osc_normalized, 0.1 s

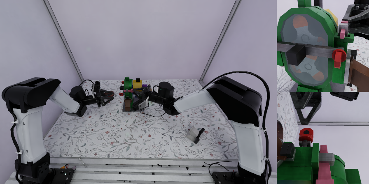R 388 40 188, 43 90 -2, -1 3 100, 17. L 395 188 146, 28 -96 0, -96 -28 0, 45. Camera -74 2 598, 74 3 -67, 2 -100 -2

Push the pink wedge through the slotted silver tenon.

[0.000, 0.003, 0.003, -0.019, 0.000, -0.002, 1.00, 0.000, 0.000, 0.000, 0.000, 0.000, 0.000, 0.04]
